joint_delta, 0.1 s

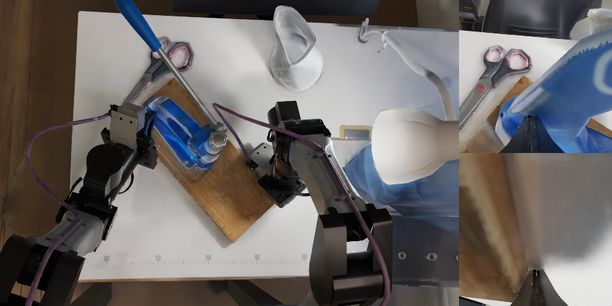R joints 4 116 71 -65 4 -33, 265 -222 16, -35 -11 -93, 60 -79 -13, 0. L joints -20 108 34 53 10 -16, 415 49 83, 81 -47 -36, -37 -87 32, 0. Camera 212 26 1004, 14 -14 -98, -2 -99 14

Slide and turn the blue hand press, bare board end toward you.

R518465468462410519500 L508498556437609477500
